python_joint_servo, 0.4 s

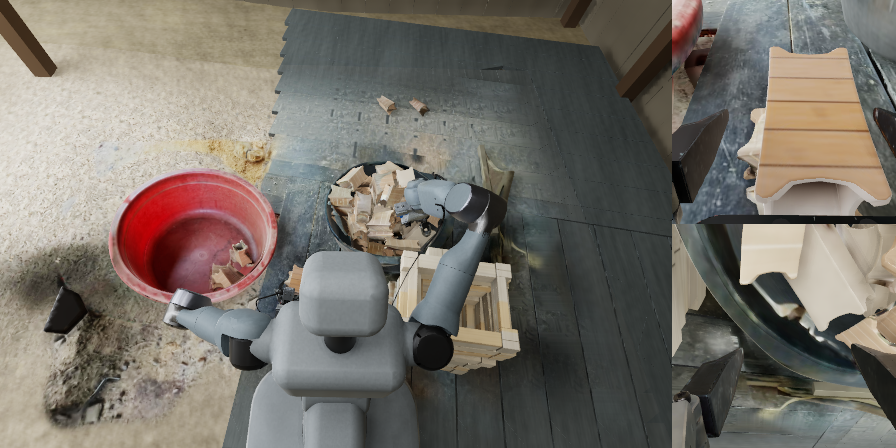R joints -123 -69 45 83 49 -20 -41, 541 -354 336, 9 -31 -95, 99 14 5, 71. L joints 30 -41 85 -99 -50 -38 -65, 368 177 150, 90 -13 -42, -14 -99 -1, 91. Camera -194 23 1618, 50 -1 -86, 1 -100 2
right.servo_j([-2.149, -1.207, 0.783, 1.457, 0.863, -0.342, -0.721])
right.gripper.move(0.071)
left.servo_j([0.519, -0.722, 1.485, -1.724, -0.865, -0.657, -1.128])
left.gripper.move(0.091)

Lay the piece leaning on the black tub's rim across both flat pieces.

right.gripper.move(0.072)
left.servo_j([0.478, -0.430, 1.426, -2.016, -0.858, -0.571, -1.046])
